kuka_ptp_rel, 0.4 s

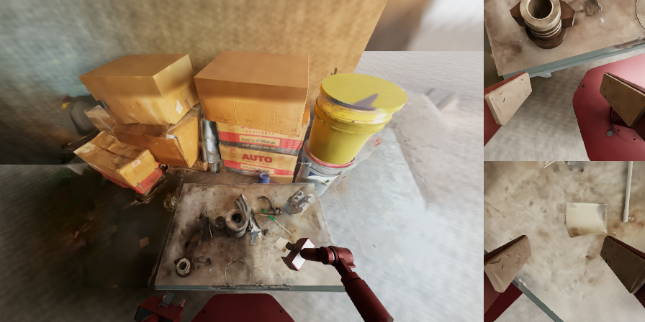R joints 125 -83 -104 -49 27 49 -46, 432 -236 77, 24 23 -94, 70 -71 1, 74. L joints 96 96 -68 -74 25 32 -18, 249 292 97, 39 -11 -91, -28 -96 0, 74. Base. Camera 228 -1 1014, 66 0 -75, -1 -100 0

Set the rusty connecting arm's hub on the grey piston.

SET_base({forward 20.5, left 0.0, turn_left -0.10})
